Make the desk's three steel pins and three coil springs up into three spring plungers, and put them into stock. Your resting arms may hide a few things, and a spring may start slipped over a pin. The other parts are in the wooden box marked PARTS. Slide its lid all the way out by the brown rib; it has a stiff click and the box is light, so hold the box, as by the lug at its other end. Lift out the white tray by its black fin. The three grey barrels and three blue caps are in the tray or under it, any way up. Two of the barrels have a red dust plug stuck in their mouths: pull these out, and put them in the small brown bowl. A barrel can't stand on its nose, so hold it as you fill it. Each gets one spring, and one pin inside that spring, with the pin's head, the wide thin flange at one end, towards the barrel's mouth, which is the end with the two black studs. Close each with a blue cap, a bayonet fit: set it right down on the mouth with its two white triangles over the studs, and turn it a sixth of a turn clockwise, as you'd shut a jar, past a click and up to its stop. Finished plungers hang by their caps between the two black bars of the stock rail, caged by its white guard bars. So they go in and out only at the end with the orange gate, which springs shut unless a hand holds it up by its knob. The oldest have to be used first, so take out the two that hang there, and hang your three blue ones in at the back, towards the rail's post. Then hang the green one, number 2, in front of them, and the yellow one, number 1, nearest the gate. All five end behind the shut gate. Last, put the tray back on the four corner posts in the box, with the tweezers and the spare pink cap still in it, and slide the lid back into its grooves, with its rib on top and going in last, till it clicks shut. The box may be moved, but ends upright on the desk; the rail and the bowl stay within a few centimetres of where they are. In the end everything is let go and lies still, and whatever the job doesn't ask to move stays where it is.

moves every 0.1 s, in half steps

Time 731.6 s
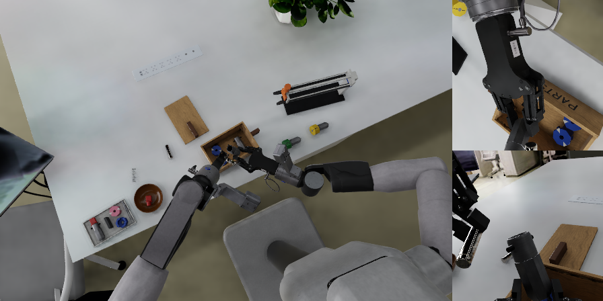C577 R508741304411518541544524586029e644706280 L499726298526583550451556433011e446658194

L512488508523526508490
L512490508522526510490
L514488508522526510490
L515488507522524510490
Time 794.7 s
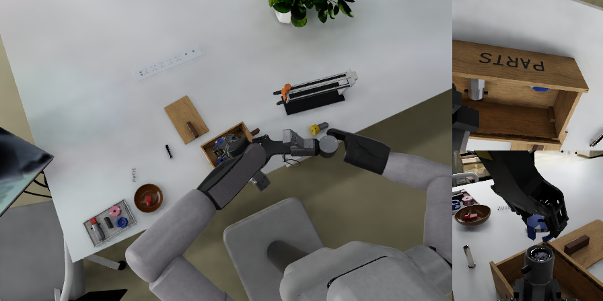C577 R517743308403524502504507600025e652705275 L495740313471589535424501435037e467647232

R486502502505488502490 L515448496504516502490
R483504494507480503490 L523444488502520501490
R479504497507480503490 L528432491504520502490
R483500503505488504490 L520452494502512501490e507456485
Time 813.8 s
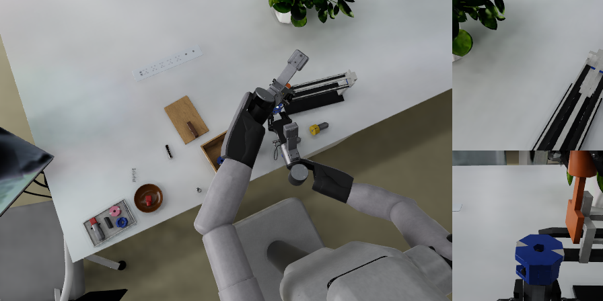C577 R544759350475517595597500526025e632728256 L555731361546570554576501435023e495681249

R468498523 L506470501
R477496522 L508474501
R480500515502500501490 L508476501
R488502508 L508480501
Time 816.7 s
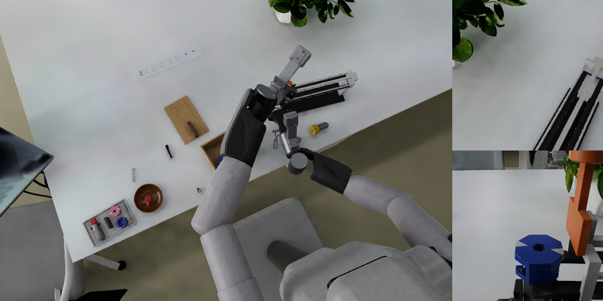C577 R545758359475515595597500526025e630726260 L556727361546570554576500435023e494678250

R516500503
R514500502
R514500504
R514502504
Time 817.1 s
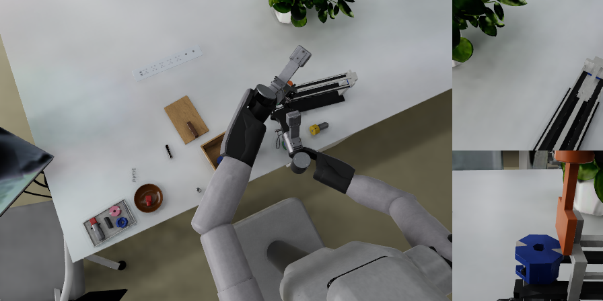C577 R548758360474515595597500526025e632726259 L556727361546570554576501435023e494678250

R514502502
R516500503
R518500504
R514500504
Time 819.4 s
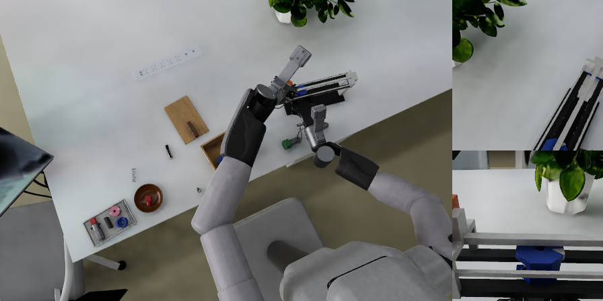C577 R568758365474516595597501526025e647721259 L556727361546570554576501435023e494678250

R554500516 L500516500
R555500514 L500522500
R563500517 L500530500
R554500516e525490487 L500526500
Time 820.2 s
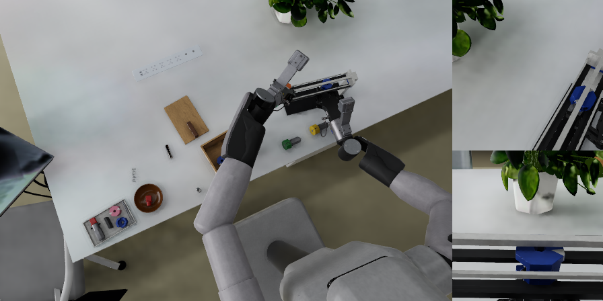C577 R592758372474516595597501526025e659714256 L556732361547570554576501434025e496680250

R561500516 L500504500500500500522
R556500516 L498504499499500502516e501492503
R541500512 L496504500e499490502
R533500508 L491502505
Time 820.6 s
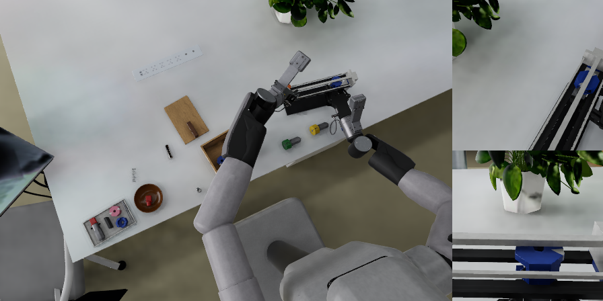C577 R602758374474516595597501526025e663711256 L557733361547570553575500434043e496679250

R524500506 L491502505
R509500504 L492502503
L492502503
L492502503
L494502504
L494502504
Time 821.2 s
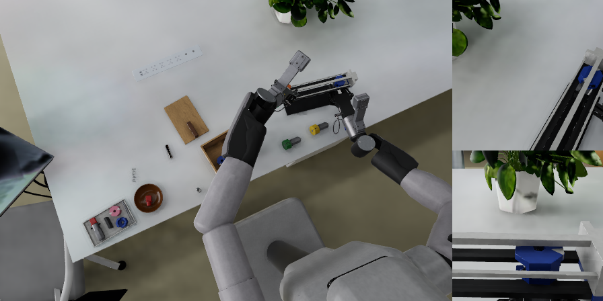C577 R604758375475516595597500526025e664711256 L557733361547570554575500434043e495679250

L487488494
L483476488
L484478493
L487482494
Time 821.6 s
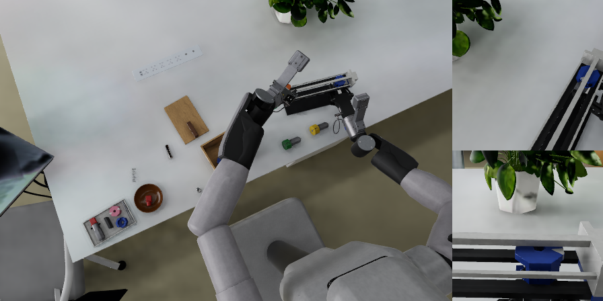C577 R604758375475516595597500526025e664711256 L555730359547570554575501434043e492678249

L486482492
L485482493
L486484496
L489488495
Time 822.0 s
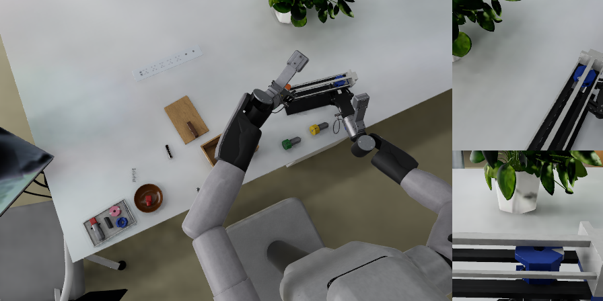C577 R604758375475516595597500526025e664711256 L553726357547570554575501434043e489677248

L489488495
L489488495
L490488498
L491492500
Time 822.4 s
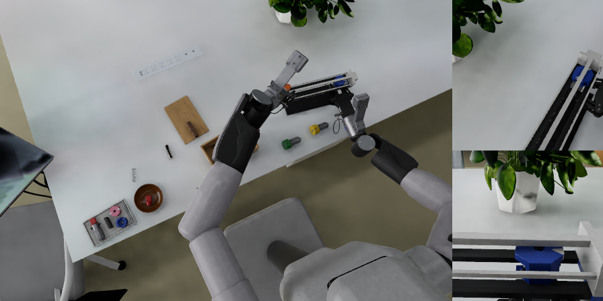C577 R604758375475516595597500526025e664711256 L552724356547570554575501434043e487677247

L495496502
L495500502
L495500502
L495500502
L495500502
L495500502
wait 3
R500500500500500500514 L489508491493492497493
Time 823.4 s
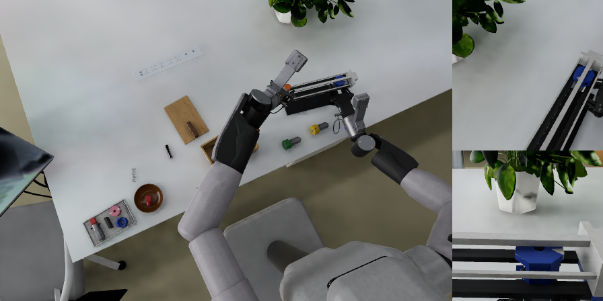C577 R604758375475516595597500526025e664711256 L552724356546570554575501434043e487677247

R500500500500500500509 L480518480486486496493
R499500497500500500505 L474530469479480493495
R499502497 L471534461475476491500
L469536457475474493500
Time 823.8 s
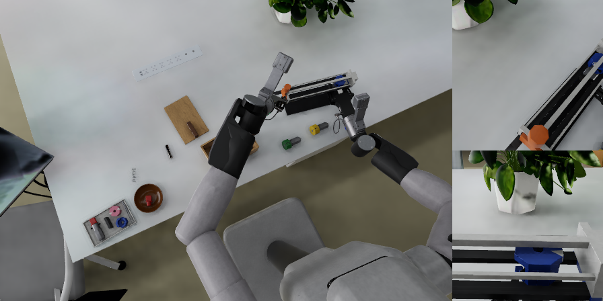C577 R604758375475515596597500525033e664711256 L544729350540577550586488450037e484682244

L470536458475474493500
L472536459477472492500e488530482
L470536458477470492500e487526481
R502500486 L463538460477472497500
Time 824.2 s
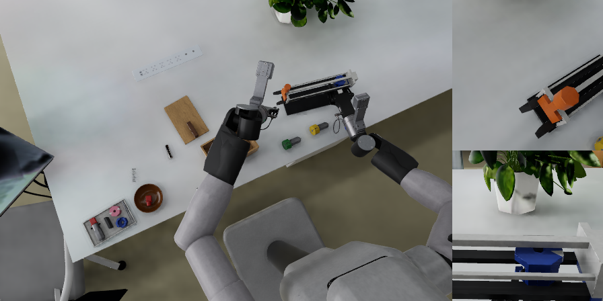C577 R604758375475515596597500525033e664711256 L538736343534583545593478470037e482688241

R505500474 L468538459478472495500
R511502461 L470538458480470495500
R512502453 L470538458480470495500e481506483
R514504449 L470536460479470497500e473494486
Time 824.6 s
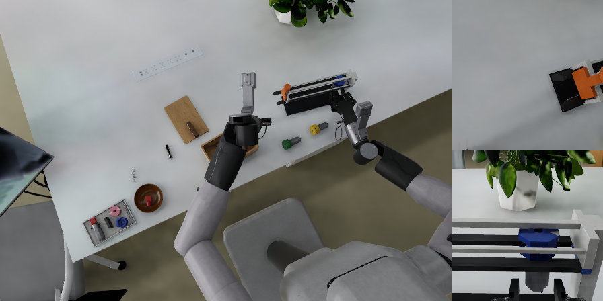C577 R606758367475515596597500525033e668708252 L530744333527589537596472498037e481694236

R515502447 L455536463481468503500
R508502468 L464536462482468501500
R501502487 L467542457480468500500
R500498500 L468544459483468499500
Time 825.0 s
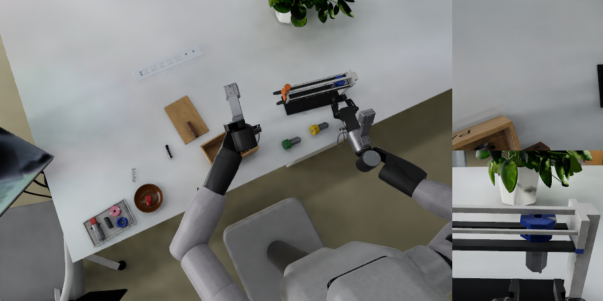C577 R607759362475516595597500526033e671706250 L522751326518594530593474526037e478695234

L471542463485470500500e486508483
L482530472489482500500e487500490
L486528483495490502500
L489528486495488502500
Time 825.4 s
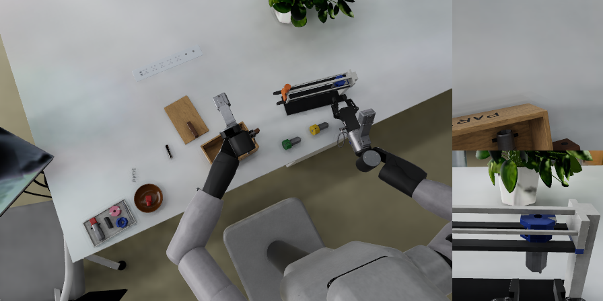C577 R607758362475516596597500526033e671706250 L517757321514596526589476540037e476696231

L492530483495490502500
L493526486496492500500
L494522489496494500500
L495520491497494501500
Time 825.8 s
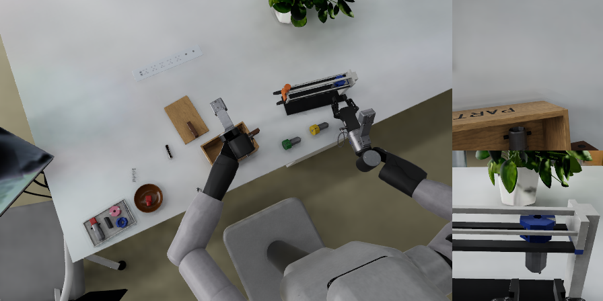C577 R607758362475515596597500526033e671706250 L515761319511596525586478546037e476698230

L495518491497494501500
L498518490496496500500
L495516491496496500500
L499514493
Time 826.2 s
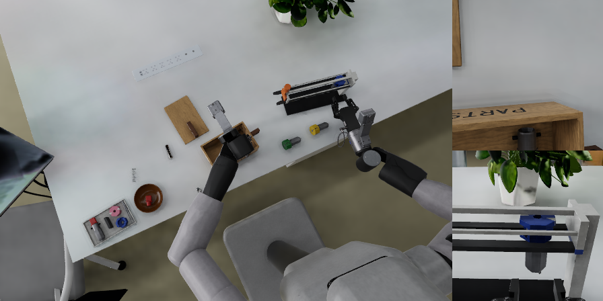C577 R607758362475516596597500526033e671706250 L514764318510597523585479549037e477699230

L502510495
L502506495
L502504496
L503504497
L503504497
L503504497
L503504497
L503504497
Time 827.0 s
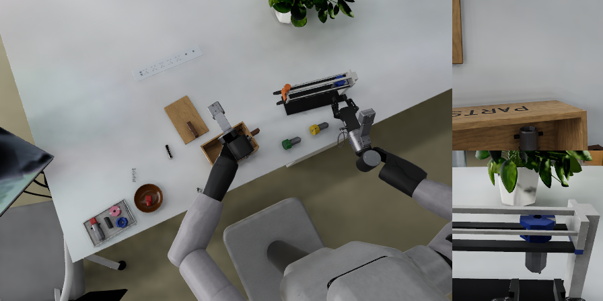C577 R607758362475516596597500526033e671706250 L514765317510597523585480549037e477699230

hold
hold
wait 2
L496516514500498500500
L493528525
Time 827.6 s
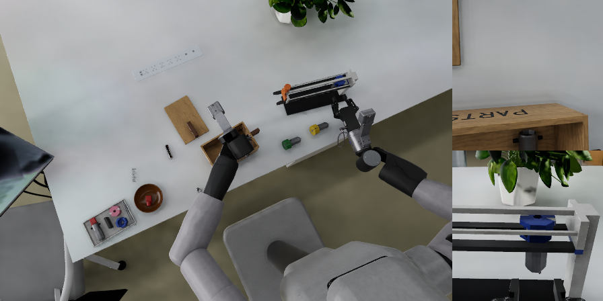C577 R607758362475516596597500526033e671706250 L514767319510597523584479550037e478699230

L491530525
L494524517
L498520510
L499518506
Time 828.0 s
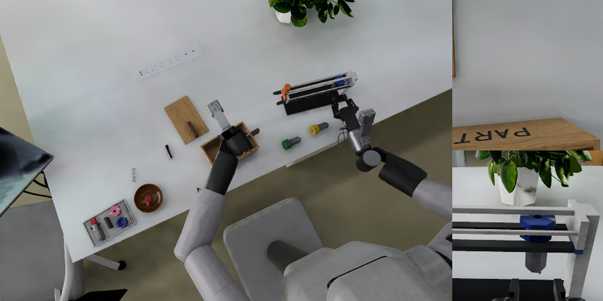C577 R607758362475516596597500526033e671706250 L513772322510597523584479550037e481700232

L500516504
L502510501
L502510501
L501512503
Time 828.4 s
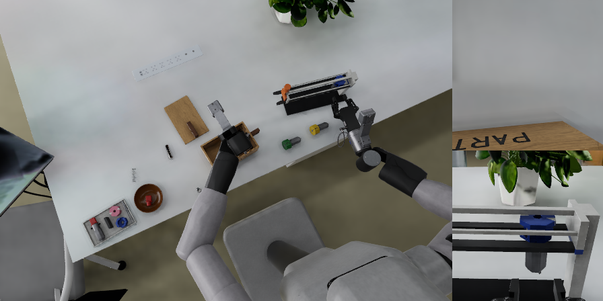C577 R607758362475516596597500526033e671706250 L514774323510597523584479550037e482700233

L502516501
L502514501
L503510499500500500475
L500504500500500500475
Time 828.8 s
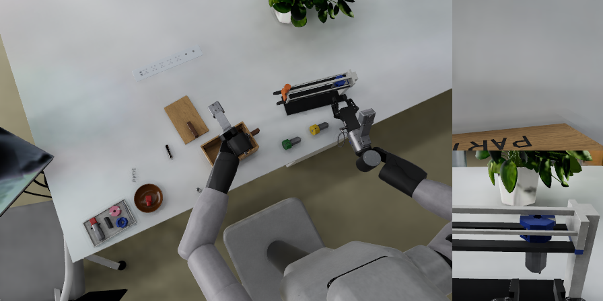C577 R607758362475516596597500526033e671706250 L514776323510597523584479550027e483701233

L500500500500500500485
L500500500500500500487
L500500500500500500487
L500500500500500500487
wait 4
R491496491494494493512 L500478500
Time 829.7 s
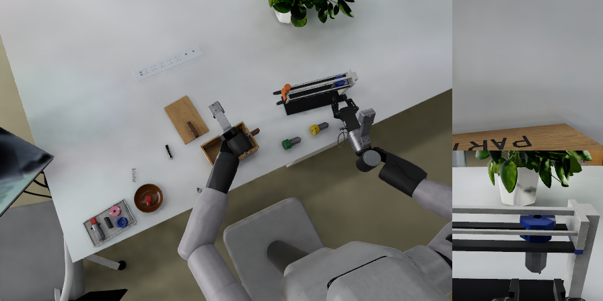C577 R607758362475516596597500526033e671706250 L514776323510597523584479550026e483701233

R481490485489490486512 L500456500
R474482480488486484508 L498434505
R469480475486484483500 L495422506
R476482480489486486500 L497434507
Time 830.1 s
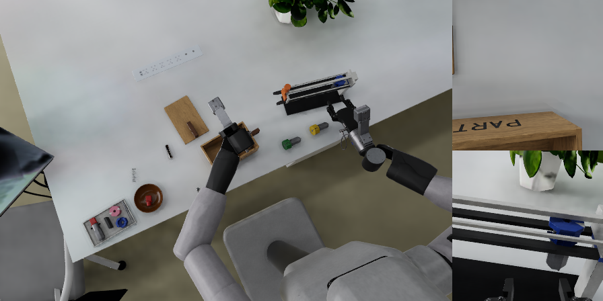C577 R602756358469528591593492535044e676698253 L514766322510597522584480550026e480698233

R470478478489482484500 L498436504506508496490
R464480473485478480500 L499430497505516494490
R460472471485474480500 L495442496509524491490
R459468473488472482500 L501460494514530489490
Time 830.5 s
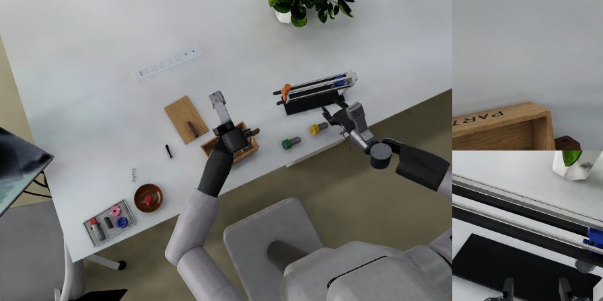C577 R595753351459544580584484552044e680686257 L516753321520595525589472536026e475695231

R461468474488472482500 L499474487515530487490
R461470474488470484500 L502476486515532487490
R459466475490468487500 L500476485514530489490
R460468476492470488500 L501476487516530488490
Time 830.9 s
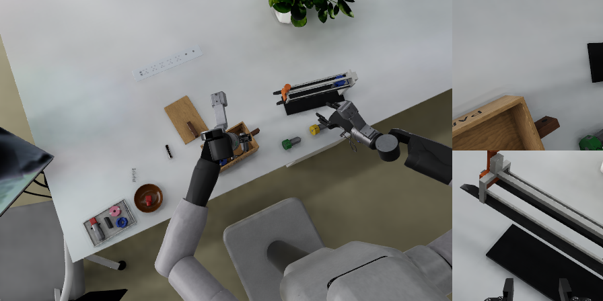C577 R586748345448557564567481571044e681678260 L517748318535589528592461510026e469695224

R460468476491468490500 L502476486518530488490e470492469
R460468476493466492500 L501476483516528488490e470490469
R461468478494468493500 L498476484519528491490
R461470478496468494500 L501474487521528487490
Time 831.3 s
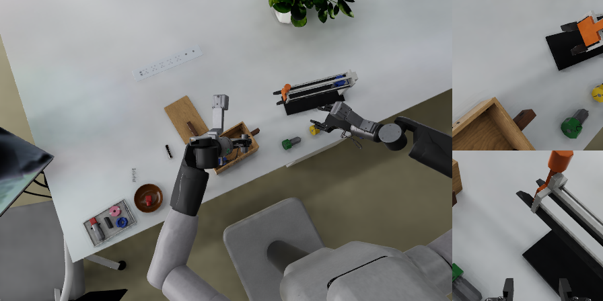C577 R578743338439565545545483587044e680676262 L518743315549581532587454484026e464695218

R460468478496466498500 L506476483521528487490e470482469
R460470478496466500500 L499476482522526490490
R461472478497466501500 L500474485524526491490
R460470478497466503500 L499476487525524489490
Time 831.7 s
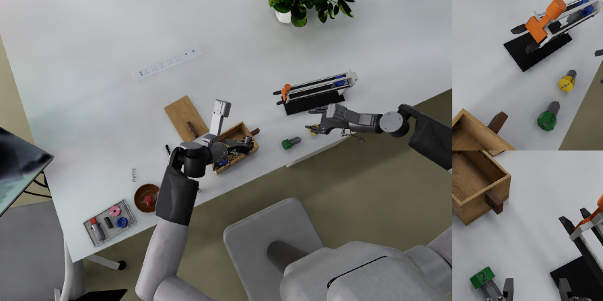C577 R570737331430567525520486597044e678680264 L520738312563570533577451459026e458691212

R459470475498466505500 L500476485526524490490e470460474
R456470476499466508500 L498476484527522493490e476466476
R457474474500466511500 L498476486527522494490
R458472477499466513500 L501476487528522491490
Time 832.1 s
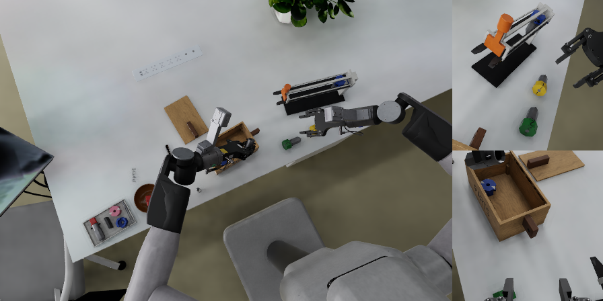C577 R562732325422563504495488599044e673685268 L522732309574558535564457436026e454686207

R459474475500468515500 L501476487530518492490
R456472476502468516500 L498480486530516492490
R458476472502468516500e460538521 L504480482531518490490
R457472474500470520500e458536521 L503482484531516490490
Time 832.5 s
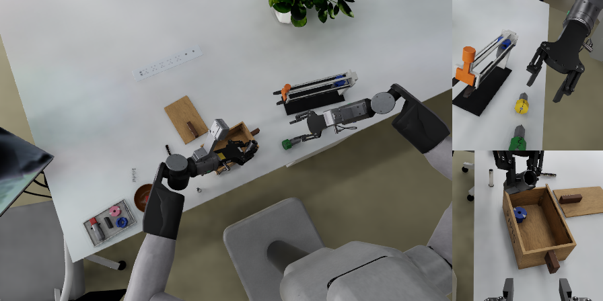C577 R554727318417554484472486595044e666692273 L523727306582544536551470419026e453686203

R457474474501470522500 L500482485530514492490
R457474474503472523500 L499480487530514492490
R458476472502474525500 L499476487533512491490
R458476472501474527500 L499478488533510491490
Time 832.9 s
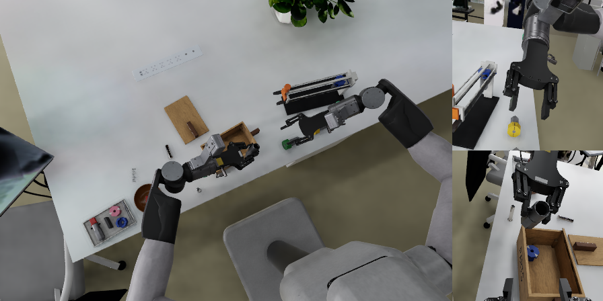C577 R547722313414541469458479588044e659697276 L524723303588531536541486410026e453688200

R458476472501476527500e462512522 L499480487533508491490
R458476472501478527500e461506524 L501480487535508490490
R463480475502480525500 L501482487533506491490
R467482476501484522500 L501484492526504492490
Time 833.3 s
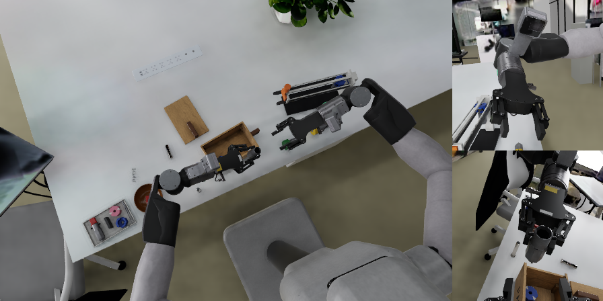C577 R539717307414525455449468580044e651700280 L524718300592515536535507407026e454692197

R473486481500488520500 L501486492520504494490
R484494491500494511500e492486514 L499494497510502498490
R493500497e506474516 L500490496515500496490
R502504501 L503484493523502493490
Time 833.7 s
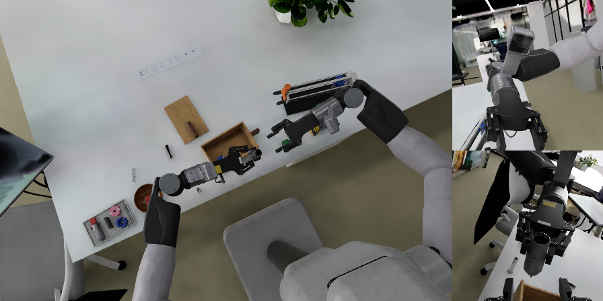C577 R536715305415517451448464577044e648699282 L525715298593505535534520408026e454694196

L503488493520502494490
L501494498512500497490
Re505480509 L499492497512500497490
Re506476511 L500488496517500497490
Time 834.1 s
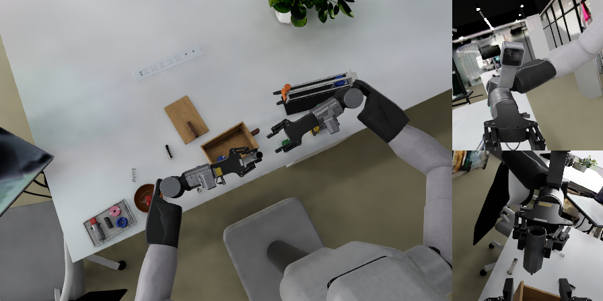C577 R536715305415517451448464577044e649698283 L525713297594498534533529410026e455696196

L502488496518500495490
L502488496518500495490
L501494498510498498490
L497498501
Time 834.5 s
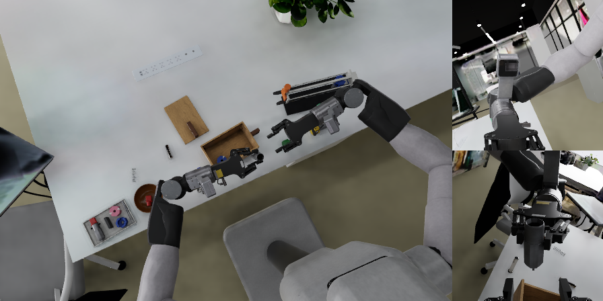C577 R536715305415518450448464577044e649696284 L526712296594493534534537413026e456697196

L497498501
L497496503
L497496503
L497498501
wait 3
L499498502
hold
hold
R481504489
R462508477
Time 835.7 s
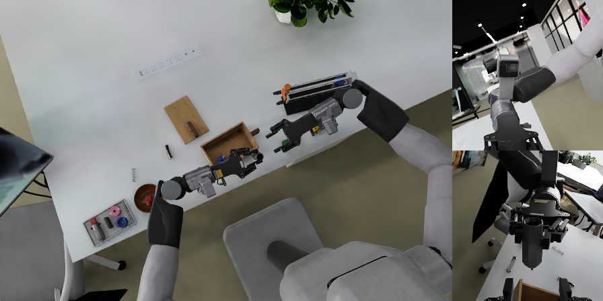C577 R533715304414518451448464578044e649697284 L526711296594493534535537414026e456697196

R457508468
R462506472
R469508477
R476506480e491494509
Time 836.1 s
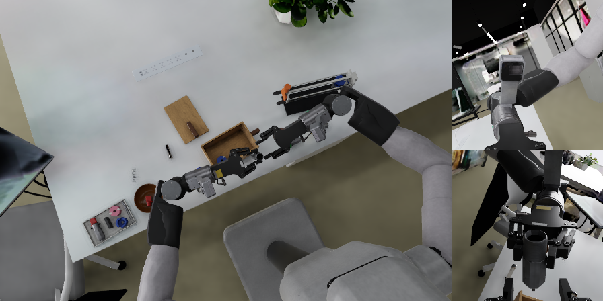C577 R526717299415517451448464577044e646698284 L526711296594493535535537414026e456697196

R481506485e494490508
R485502489
R487502490
R491502491
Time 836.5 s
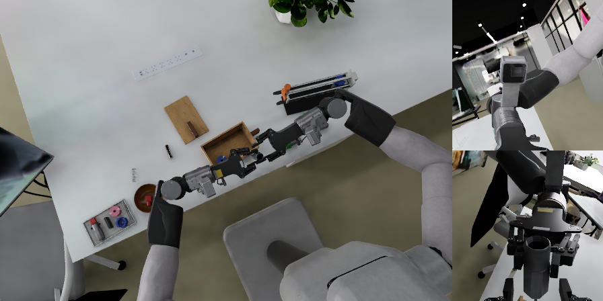C577 R524717298415518451448464577044e645697285 L526711296594493535535537414026e456697196

R491502491
R486504492
R485504489
R491502491
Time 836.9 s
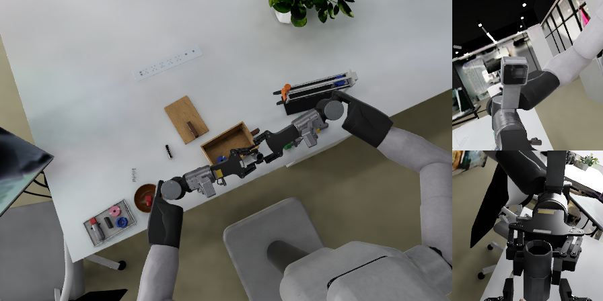C577 R522718297415518451448464577044e644698285 L526711296594493535535537414026e456697196

R495500496502498501467
R499500497502498501467
R499500497500500500478
R500502500500500500488
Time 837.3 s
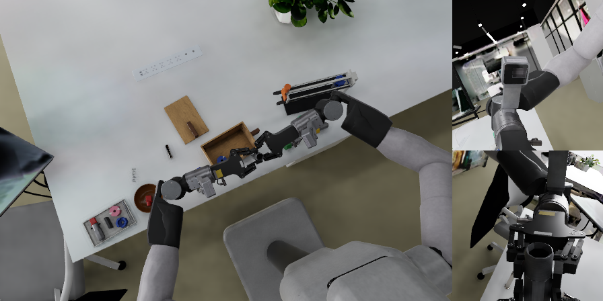C577 R521718296415517451448463577025e643698286 L526711296594493535535537414026e456697196

R498502499500500500487
R499502497500500500488
R501502498
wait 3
L500500500498500499525
L500500500498500499525
L500500500500502500518
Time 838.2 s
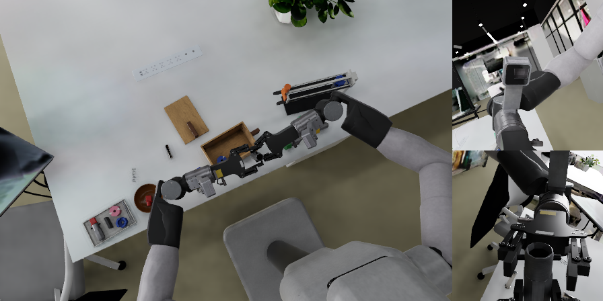C577 R521718296415517451448463577025e643698285 L526711296594493535535536414047e456697196

hold
hold
hold
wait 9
L474496489
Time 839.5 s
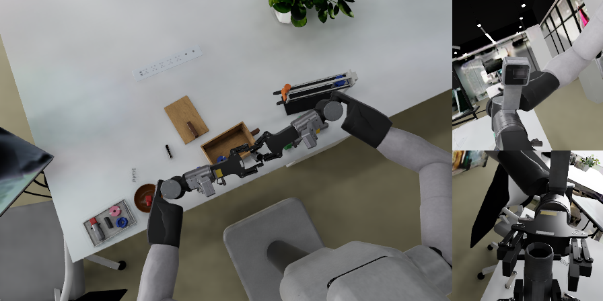C577 R521718296415517451448463577025e643698285 L525711295594493533534536413049e456697195

L447492476
L429502477504496511477
L429510477509494519477
L445508482508496517485
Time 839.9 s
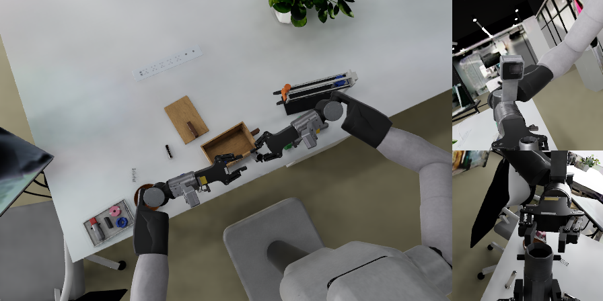C577 R521718296415517451448463577025e644698285 L513711290594498535532542415028e453693190

R497506503497506492490 L451514487509498524500
R491512505495514487490 L453522488514498533500
R491516505492522483490 L446518489517498536500
R492522503488526482490 L446518489516498533500
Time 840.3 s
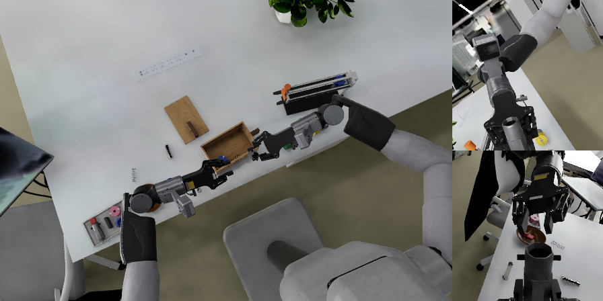C577 R519720297412523459453470583025e646697285 L504716288592514535522555419027e451689187

R493526501488528482490 L448516490516500533500
R490526502488530484490 L448520488515500535500e488466484
R491526500488530488490 L448518490517502536500e489468486
R491526500487530490490 L449520486515504535500
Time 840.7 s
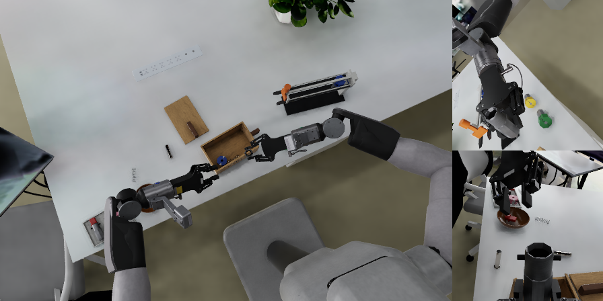C577 R517725299407530477471482594025e651697282 L494720285587533537505568427027e449683184

R491526500484532493490 L450518489513504534500
R491524500485532495490 L448518488513506534500
R491526500484532497490 L449514491516508533500
R488524501485532500490 L446518493515506535500
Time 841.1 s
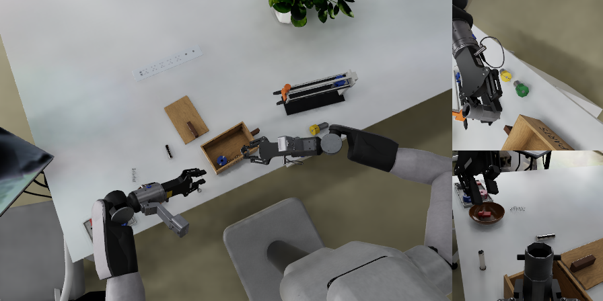C577 R514730301406533500499495600025e653701278 L482726282576553537480573435027e448680182

R487524499485532504490 L444520497513506534500
R488522497484532506490 L446518498511510534500
R488526497483532508490 L446520502511510534500
R486524498484530512490 L447522507511512534500
